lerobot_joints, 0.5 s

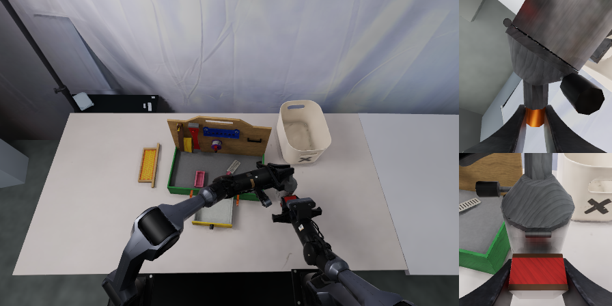R joints 23 68 -7 27 -25 -16, 268 -234 134, 85 12 -51, 14 -99 -1, 40. L joints -47 125 -85 46 -37 107, 341 -218 225, 29 -95 -9, 77 29 -56, 16. Camera -7 -1 988, 48 -3 -88, -2 -100 2
{"right_j1.pos": 23.2, "right_j2.pos": 67.7, "right_j3.pos": -6.9, "right_j4.pos": 26.9, "right_j5.pos": -25.1, "right_j6.pos": -16.2, "right_grip.pos": 40, "left_j1.pos": -47.3, "left_j2.pos": 125.3, "left_j3.pos": -85.1, "left_j4.pos": 46.2, "left_j5.pos": -37.1, "left_j6.pos": 107.0, "left_grip.pos": 16}

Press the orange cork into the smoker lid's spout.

{"right_j1.pos": 23.0, "right_j2.pos": 68.3, "right_j3.pos": -5.9, "right_j4.pos": 24.4, "right_j5.pos": -27.4, "right_j6.pos": -13.9, "right_grip.pos": 0, "left_j1.pos": -47.2, "left_j2.pos": 124.5, "left_j3.pos": -85.5, "left_j4.pos": 48.5, "left_j5.pos": -36.3, "left_j6.pos": 104.6, "left_grip.pos": 30}
